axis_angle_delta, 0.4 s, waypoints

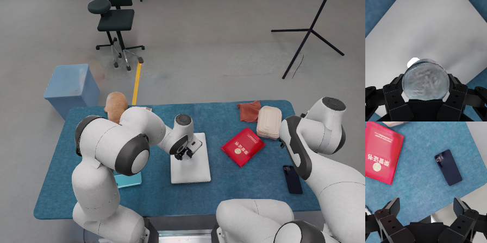R 274 -489 290, 0 0 -100, -52 -85 0, 85. L 383 -17 68, 0 0 -100, -73 68 0, 65. Camera -157 -23 1164, 57 1 -82, -2 -100 -2

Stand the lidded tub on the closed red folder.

right position: 0.0 0.0 0.0
left position: 3.0 -14.4 0.0; rotation: 0.01 0.01 -1.00 10.5; gripper: 4.5
